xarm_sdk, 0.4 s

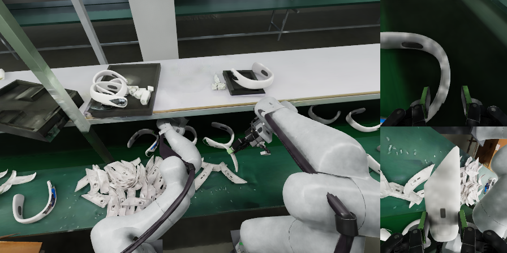R 382 -220 292, -17 70 -70, -35 62 70, 46. L 779 222 53, 29 68 -67, 91 -41 -3, 52. Camera -81 21 1073, 64 -4 -76, -10 -99 -3
right.set_servo_cartesian([382.0, -219.9, 292.0, 134.7, 8.0, -158.7])
right.set_gripper_position(450)
left.set_servo_cartesian([778.8, 221.8, 52.7, -177.3, -47.8, 63.4])
left.set_gripper_position(501)

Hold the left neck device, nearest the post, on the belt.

right.set_servo_cartesian([382.8, -222.7, 292.8, 135.7, 7.5, -158.3])
right.set_gripper_position(61)
left.set_servo_cartesian([780.8, 223.3, 58.4, -175.1, -49.0, 61.7])
left.set_gripper_position(504)
